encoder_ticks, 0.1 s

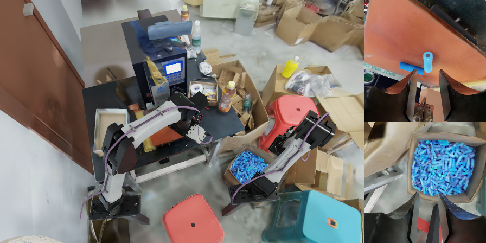R joints -50 124 32 38 -13 -2, 241 -528 -121, 54 -29 -79, -64 -75 -16, 28. L joints -54 117 108 -75 -12 77, 297 11 148, 23 3 -97, -75 64 -16, 32. Camera -150 12 887, 53 -4 -85, -10 -100 -2
1482,3458,2411,2478,1904,2025,28,1435,3379,3278,1199,1913,2920,32

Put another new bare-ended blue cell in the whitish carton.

1482,3458,2411,2478,1904,2025,28,1441,3387,3265,1219,1915,2923,32
